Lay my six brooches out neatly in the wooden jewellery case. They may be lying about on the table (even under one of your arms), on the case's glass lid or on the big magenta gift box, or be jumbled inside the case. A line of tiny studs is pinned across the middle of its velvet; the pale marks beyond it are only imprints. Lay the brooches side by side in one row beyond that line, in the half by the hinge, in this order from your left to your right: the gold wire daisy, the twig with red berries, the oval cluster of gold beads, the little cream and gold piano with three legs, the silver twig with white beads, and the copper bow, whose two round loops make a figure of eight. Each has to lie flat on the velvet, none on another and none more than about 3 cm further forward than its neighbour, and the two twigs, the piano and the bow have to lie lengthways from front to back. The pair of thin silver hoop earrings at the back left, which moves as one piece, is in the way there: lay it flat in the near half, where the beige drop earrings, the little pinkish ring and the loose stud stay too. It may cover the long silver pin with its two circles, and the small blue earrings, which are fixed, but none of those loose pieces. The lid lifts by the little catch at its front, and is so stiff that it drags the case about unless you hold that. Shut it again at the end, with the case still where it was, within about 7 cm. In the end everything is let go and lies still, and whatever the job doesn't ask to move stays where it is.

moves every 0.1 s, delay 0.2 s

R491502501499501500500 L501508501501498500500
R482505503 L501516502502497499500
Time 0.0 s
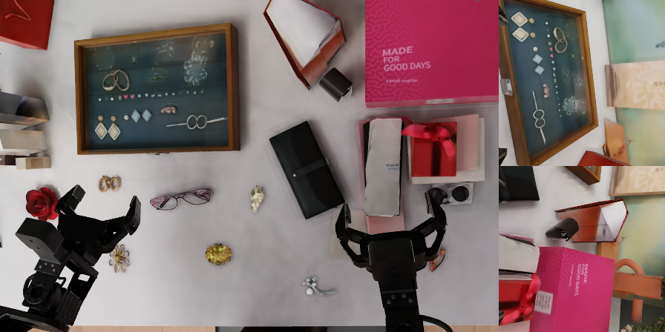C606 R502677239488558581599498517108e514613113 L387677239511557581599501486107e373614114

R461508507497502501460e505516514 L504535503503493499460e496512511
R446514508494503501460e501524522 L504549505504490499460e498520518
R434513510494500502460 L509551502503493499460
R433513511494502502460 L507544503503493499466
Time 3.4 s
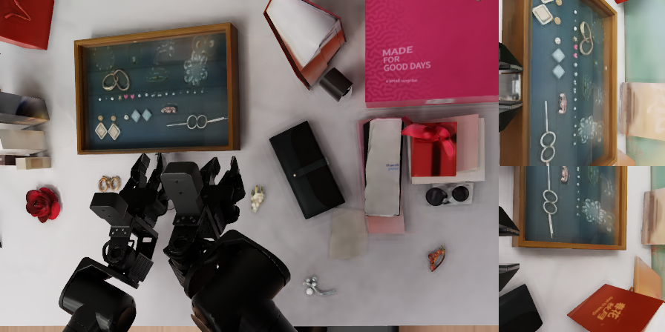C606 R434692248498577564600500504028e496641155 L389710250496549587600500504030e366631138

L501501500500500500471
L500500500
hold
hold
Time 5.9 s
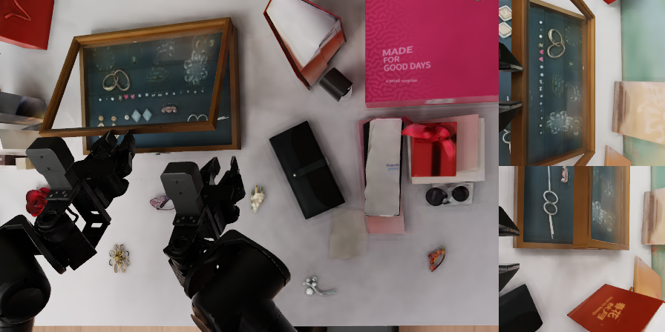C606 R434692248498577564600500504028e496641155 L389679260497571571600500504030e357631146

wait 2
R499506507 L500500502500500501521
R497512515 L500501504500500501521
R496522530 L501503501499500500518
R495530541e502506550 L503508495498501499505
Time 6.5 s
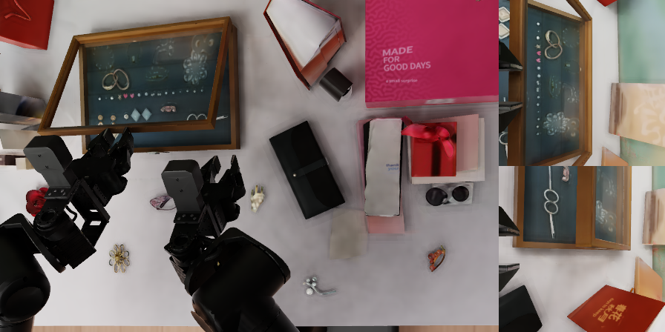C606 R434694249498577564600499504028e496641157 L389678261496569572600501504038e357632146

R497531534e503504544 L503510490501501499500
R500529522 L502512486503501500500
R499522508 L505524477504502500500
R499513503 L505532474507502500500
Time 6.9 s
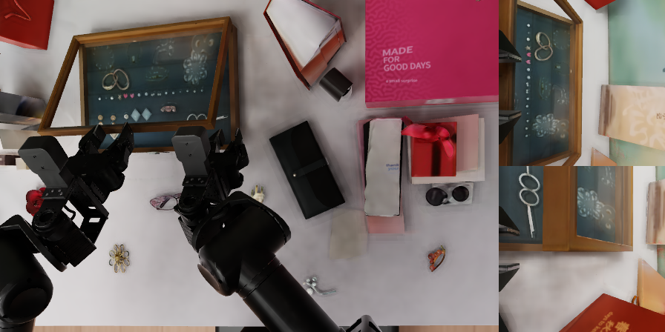C606 R432706262498577564600500503028e496643171 L388676262496565576600501505049e357631144

R498505501500500501472e509500514 L506538474505502500500
R498501500500500501472e513500516 L505536479504501500500
R501499503501499499484 L503528494
R501499502501500499491 L504526504498501499500
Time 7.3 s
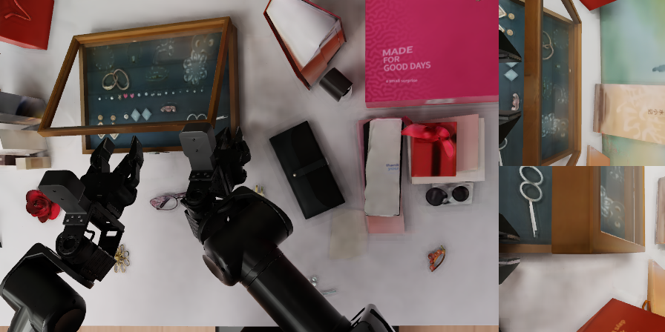C606 R432711262497577564600501503013e497643175 L388683258496553585600501505049e356626137

R501499502501500500491 L502512510
R501499502500500500491e509499513 L502505506
Re511499516 L503495506
R500499502 L502487507
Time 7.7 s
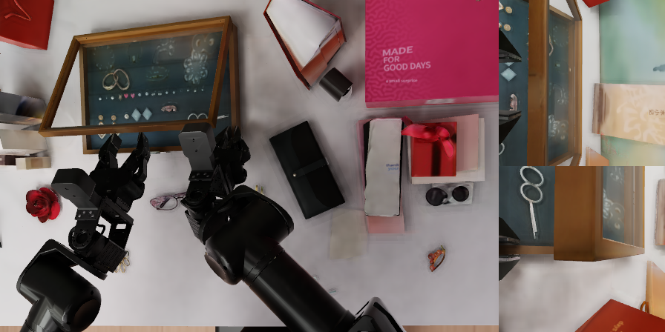C606 R432711263497577564600501503010e499643178 L388688261496551586600500504049e358628139

L501474516
L500460526
Re509498514 L500452536
Re510498516 L500455539e507516533
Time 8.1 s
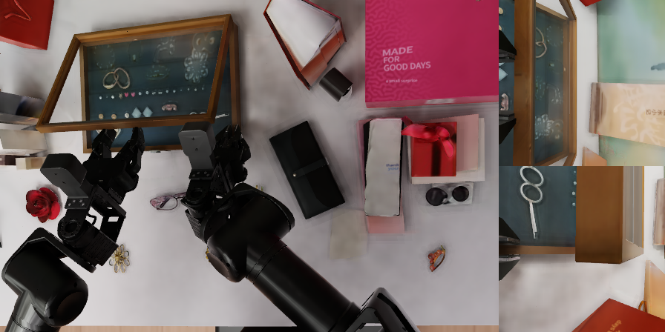C606 R432711263498577564600500504010e501642181 L389681266496554584600500504049e357630143

L501460544e511518542
L500463547
R500501498 L499470550
R500501498 L499476552
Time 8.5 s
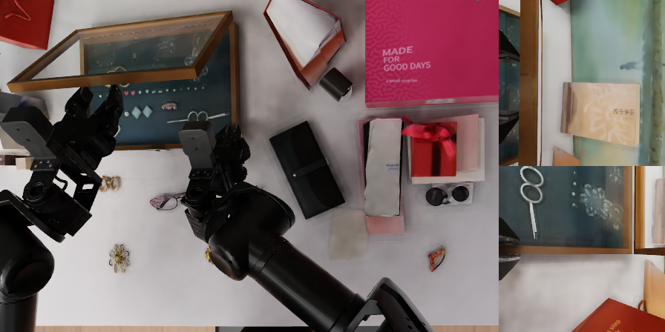C606 R432711264498576564600500503010e503642184 L388664282496553584600501504049e359636158

Re507497513 L499483554
Re507497513 L499488555
L501496551
L501500547
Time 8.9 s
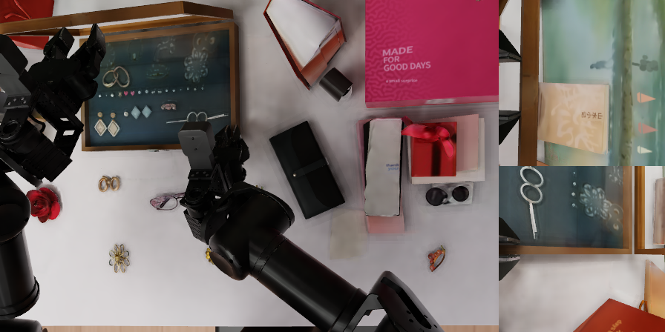C606 R432711263497577564600501503010e504641186 L387654303496552585600500504049e362639180

L502504535
L502506526
Re505497511 L503509517
Re505497512 L503511513
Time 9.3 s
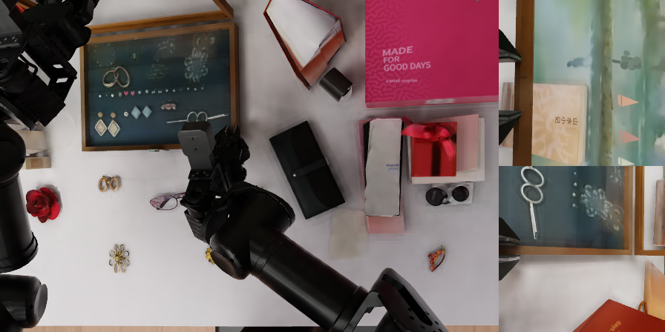C606 R432711263497577564600500504010e505641187 L386652321496551586600500505049e365636196

L503510506
L503510500e496498502
L504510497e496499500
L502510496
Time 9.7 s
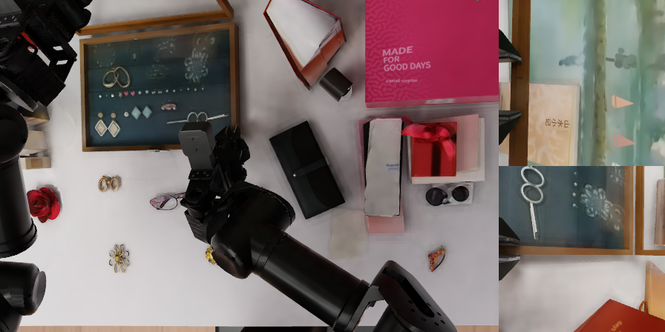C606 R432711263497577564600500504010e506641189 L386652326496551586600500505049e365634201

L502511496
L502511496
L502509496
L502506497
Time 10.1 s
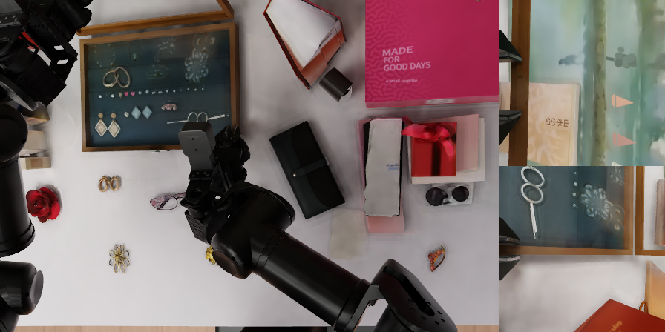C606 R432711263497577564600500504010e506641190 L387652326496551586600500504049e364634201

L501502499
hold
hold
hold
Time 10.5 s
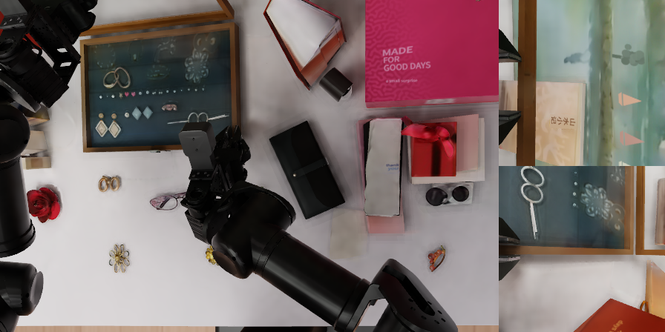C606 R432711263498577564600500504010e506640190 L387654326497552585600500504049e364634200

R500499501501500500516 L500503491
R500499501501500500516 L500505482
R500499501500500500513 L497516466496500500531
L494525454492500500531
R500488501 L484541459482501500521
R501477501e511497508 L476551470474502500506
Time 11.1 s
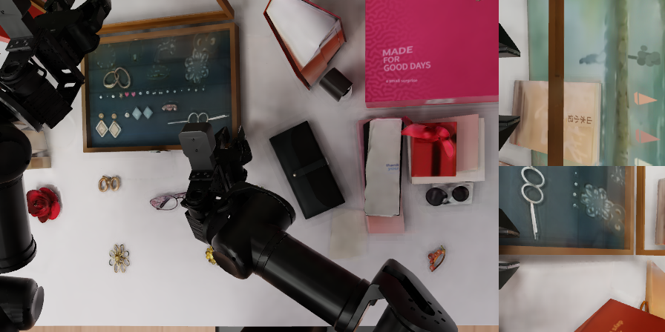C606 R432711263498577564600500504025e507640190 L387659315497556583600500503067e363636195

R510458495500502501500e523496504 L469550479472501501500
R520445489500502500500 L470550481472501501500
R536462476496507502516 L471550481472502501500
R552484466492513503516 L473550479471502500500e486473542
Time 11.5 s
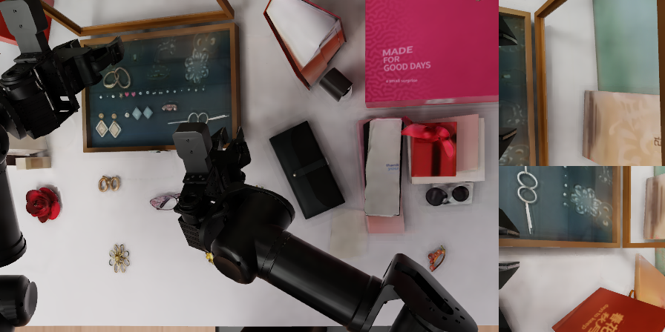C606 R436699261500577563600499501025e513639190 L378682301499583555600501499080e360634197

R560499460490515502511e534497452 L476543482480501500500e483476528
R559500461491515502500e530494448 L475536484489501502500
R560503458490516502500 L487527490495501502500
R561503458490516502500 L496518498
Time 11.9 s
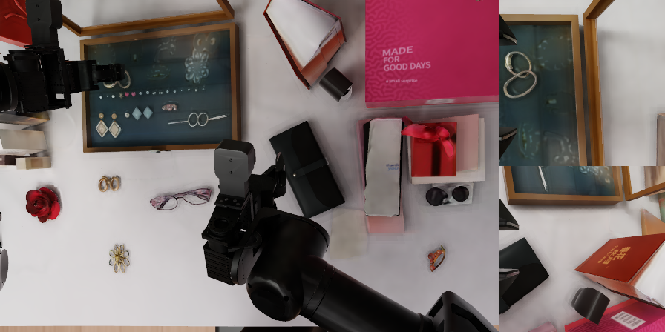C606 R457691248508583555599502484040e528637178 L368701292501597525600500497080e356626209

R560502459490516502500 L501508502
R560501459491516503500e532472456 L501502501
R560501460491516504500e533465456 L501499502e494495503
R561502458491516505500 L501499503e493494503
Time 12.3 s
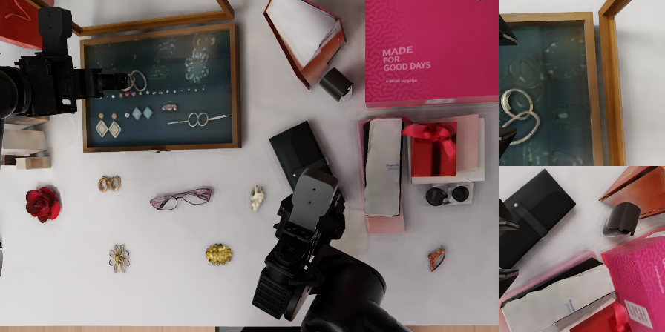C606 R481692232516590540592501461040e543629162 L365708290499598521600501496080e354625210

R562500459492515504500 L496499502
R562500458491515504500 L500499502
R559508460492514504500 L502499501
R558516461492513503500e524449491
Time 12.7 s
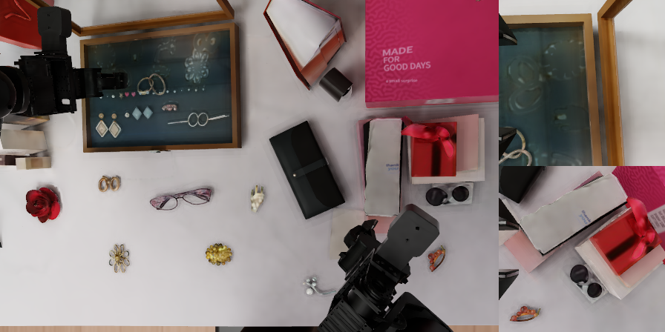C606 R506692216516596525580503440040e558611149 L365708290499598522600502496080e353623210

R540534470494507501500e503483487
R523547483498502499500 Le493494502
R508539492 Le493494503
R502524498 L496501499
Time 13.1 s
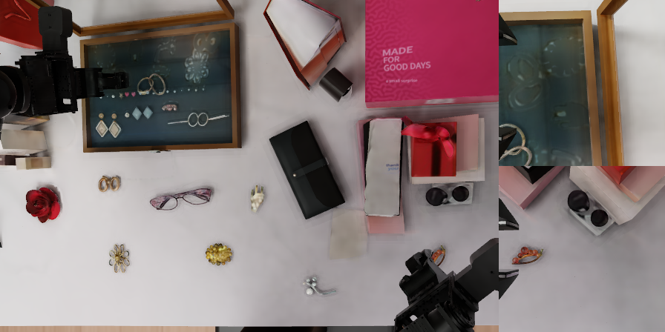C606 R525702204514598515571501430040e565597146 L366708291500598522600501496080e353623210

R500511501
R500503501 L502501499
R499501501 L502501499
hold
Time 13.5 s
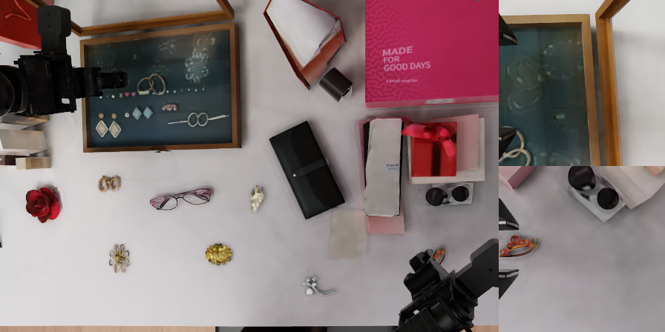C606 R526711203515598515570500429040e562602144 L365708291499598522600502496080e351622211

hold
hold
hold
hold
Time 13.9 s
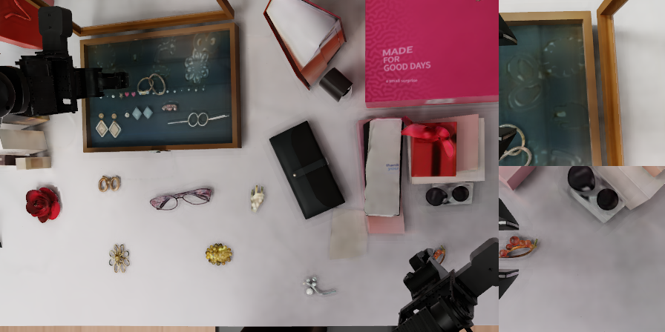C606 R526711203515598515570500429040e562602144 L366708290500598522600501496080e352622211

R500507502 L511500499
R500513504 L522500497
R500512503 L543500494
R500509502 L552500492500502499500
R500507500 L544500493500502498500
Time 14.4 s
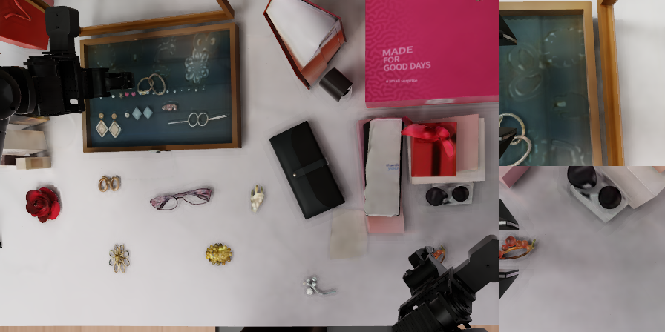C606 R526714204514598515571500429040e560605144 L371708290498598522600503497080e354624210

R500505500 L527500495
R500503500500500500476 L512500498e499499501
R500501501500500500476 L507500499e494496503
R500500500500500500484 L497501500
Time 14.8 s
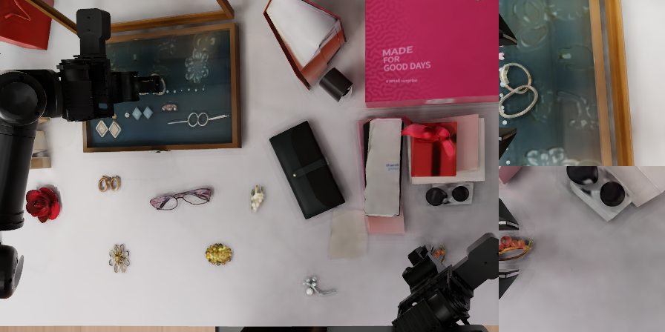C606 R526717204514598515571500429037e559606144 L386708288500598522600501495080e360628209

R500500500500500500492
R500500500500500500492
R500500500500500500492
R499489500 L499508501500501499500
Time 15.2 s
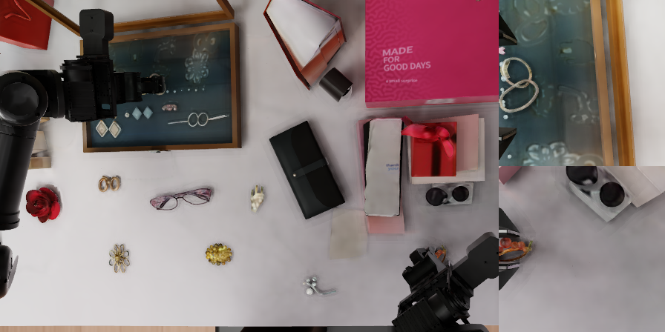C606 R526717204514598515571500429025e559606144 L386708288500598522600501495080e359627210

R498478500 L498515503500502499500
R488459501 L497515501
R478446501500498500490 L499510500
R454461503500492501490 L501507500
R438482504500488500490 L501506500
